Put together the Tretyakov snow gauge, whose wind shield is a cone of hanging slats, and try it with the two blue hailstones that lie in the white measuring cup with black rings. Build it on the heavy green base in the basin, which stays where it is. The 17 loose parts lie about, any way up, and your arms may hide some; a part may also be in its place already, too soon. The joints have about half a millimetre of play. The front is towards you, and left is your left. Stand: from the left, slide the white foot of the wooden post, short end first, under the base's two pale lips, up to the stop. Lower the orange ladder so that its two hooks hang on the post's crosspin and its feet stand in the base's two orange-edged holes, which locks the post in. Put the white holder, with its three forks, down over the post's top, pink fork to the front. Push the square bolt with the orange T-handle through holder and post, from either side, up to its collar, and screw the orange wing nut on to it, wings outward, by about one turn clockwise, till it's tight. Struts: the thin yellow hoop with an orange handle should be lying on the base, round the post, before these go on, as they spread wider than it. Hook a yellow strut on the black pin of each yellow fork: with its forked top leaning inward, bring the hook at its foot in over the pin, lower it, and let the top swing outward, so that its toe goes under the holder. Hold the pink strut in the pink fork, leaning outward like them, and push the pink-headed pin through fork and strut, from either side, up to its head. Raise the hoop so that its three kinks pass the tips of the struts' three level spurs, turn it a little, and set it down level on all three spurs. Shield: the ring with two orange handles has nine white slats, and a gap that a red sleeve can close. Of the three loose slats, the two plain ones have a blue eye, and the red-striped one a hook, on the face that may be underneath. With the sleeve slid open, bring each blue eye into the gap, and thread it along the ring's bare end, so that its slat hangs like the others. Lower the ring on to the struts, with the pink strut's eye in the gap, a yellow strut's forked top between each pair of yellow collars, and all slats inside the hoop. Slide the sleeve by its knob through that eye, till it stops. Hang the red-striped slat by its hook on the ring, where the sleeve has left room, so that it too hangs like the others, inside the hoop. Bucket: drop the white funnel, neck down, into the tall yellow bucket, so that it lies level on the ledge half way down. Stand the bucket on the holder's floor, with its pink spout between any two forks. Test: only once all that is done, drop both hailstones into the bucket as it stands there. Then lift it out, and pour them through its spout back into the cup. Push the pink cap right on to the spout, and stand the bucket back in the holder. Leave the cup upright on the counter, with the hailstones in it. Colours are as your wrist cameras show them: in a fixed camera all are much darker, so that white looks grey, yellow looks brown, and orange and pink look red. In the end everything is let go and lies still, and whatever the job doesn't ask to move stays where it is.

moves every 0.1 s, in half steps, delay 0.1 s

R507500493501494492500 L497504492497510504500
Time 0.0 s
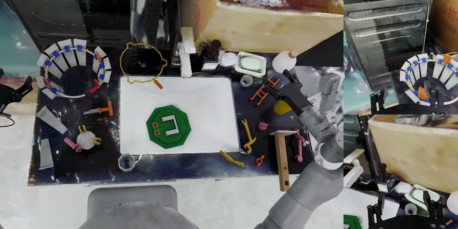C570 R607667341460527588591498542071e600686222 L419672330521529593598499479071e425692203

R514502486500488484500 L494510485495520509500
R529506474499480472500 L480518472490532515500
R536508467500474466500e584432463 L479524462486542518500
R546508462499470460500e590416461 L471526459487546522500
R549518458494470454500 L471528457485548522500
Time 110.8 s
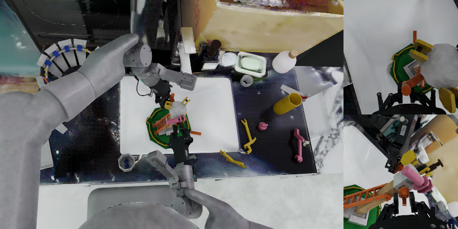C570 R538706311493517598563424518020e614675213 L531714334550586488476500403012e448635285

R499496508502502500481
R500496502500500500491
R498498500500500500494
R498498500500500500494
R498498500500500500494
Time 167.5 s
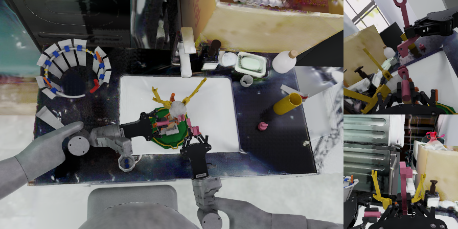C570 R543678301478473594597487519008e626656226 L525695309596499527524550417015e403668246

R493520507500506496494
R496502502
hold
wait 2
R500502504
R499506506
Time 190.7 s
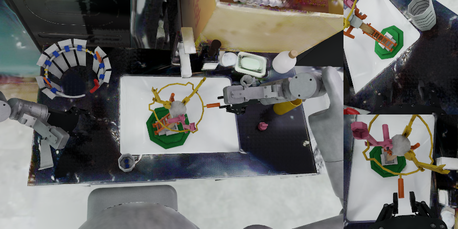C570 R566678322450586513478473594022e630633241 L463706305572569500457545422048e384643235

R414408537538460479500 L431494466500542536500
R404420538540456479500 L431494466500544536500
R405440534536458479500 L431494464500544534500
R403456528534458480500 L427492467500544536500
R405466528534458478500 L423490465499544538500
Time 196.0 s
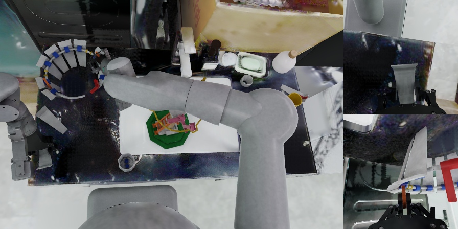C570 R471690360465572560414501450006e567625292 L433712283511594468404502472032e388613246

R556418451502534502496 L524464511506462469490
R568420443502540504496 L528472515506456465490
R567428439502540502496 L530474514505454463490
R563430442502538502496 L530476514506456465490e477542424
R548440452502530502496 L530476512506456465490e480544422
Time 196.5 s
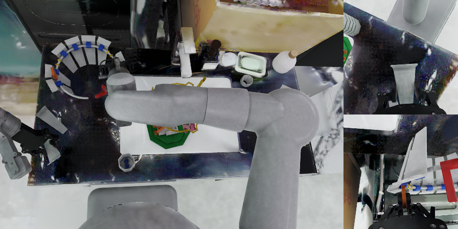C570 R488674346488572568402501482006e575617290 L440704286547586483424530442032e381617231

R540446467504524501496e495380474 L530478510505456463490
R530448484508518499496 L530478510505456463490
R519452490508512499496 L528478511504456463490
R509476493504506501496e492448481 L527478509504456463490
R500484502e490456483 L527480509504456463490
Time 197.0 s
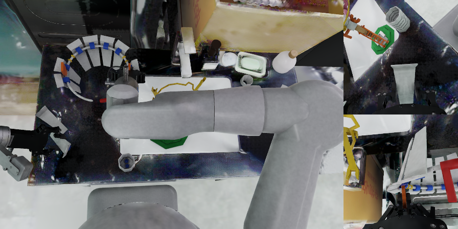C570 R497666338501572569400500501006e574599286 L449697290575565513467553422032e379625212

R497484504 L529480506504456463490
R495486505 L529480506504456463490
R496492502e486466486 L529478506504456463490
R496492502e483456480 L529480506502458464490e505490473
R497482506 L529482506502458464490e501482492
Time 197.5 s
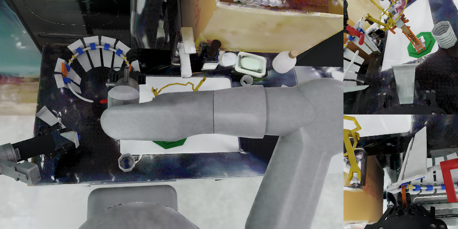C570 R497666337501572569400500501006e573592284 L456690294580536548520560422032e380628198

R495486505 L531486502502458464490
R494492503e484468484 L532484502502460464490
R494492503e479458478 L533484504502460464490
R499486506 L535484504502460464490
R499488504 L536484502502460464490
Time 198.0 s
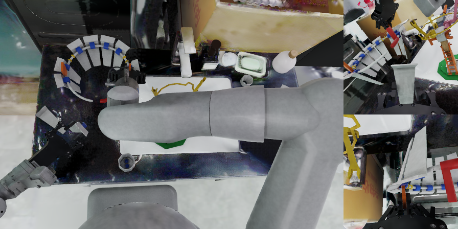C570 R497665337501571570400500501006e569585280 L462683298561508579567548444032e380628205

R498494502e486476484 L538484501502462464490
R496494502e484470482 L540486501502462464490e523586618
R499488504 L544486501504462463490e539618590
R497492504 L537482504503456457490e549660520
R496494502 L541484503501462460490
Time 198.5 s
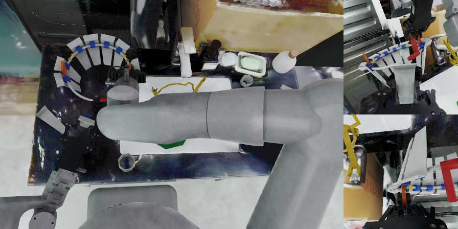C570 R497665338501571570400500501006e567581277 L469677301527488596594524476032e384644231

R496494502e488482487 L521488507501456462490e583686393
R498494502e486480486 L510498519500462470490e582648415
R499490504 L498512532497470478490e572600447
R496492502 L496516533499486490490
R496496500 L498514532
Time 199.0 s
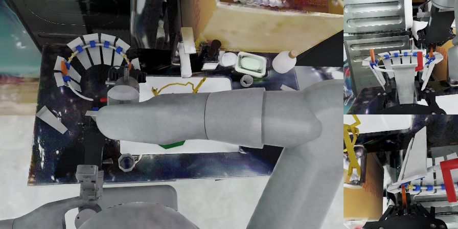C570 R497665338501571570400500501006e566579276 L474675305498483599600501502032e399676220

R496496502 L498506520
R496496502 L499500508e504506483
R496494502 Le503506479
R496494502 L498504498
R498494502
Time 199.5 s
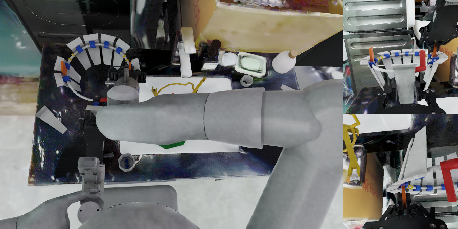C570 R497665338501571570400500501006e566579276 L474676309497483599600500503032e402678218

R498494502
R496496502
R496496500
R498496500
R498496502
R496494502
R496494502
R498494502
R498494502 L501504506
R496496502 L501508512500502498490
R496496502 L500506514e511512476
R498494502 L498502514e514514466
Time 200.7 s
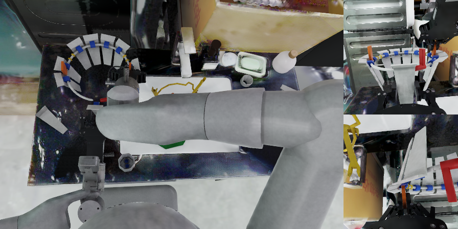C570 R497665338501571570400500501006e566579276 L474677310498483599600500502032e402679218

R496494502 L495506511
R496496502 L497502510
R498494502 L497500506498502500490e505504477
R498494502 L496500502500504500490e500500470
R496496502 L492502499500504498490
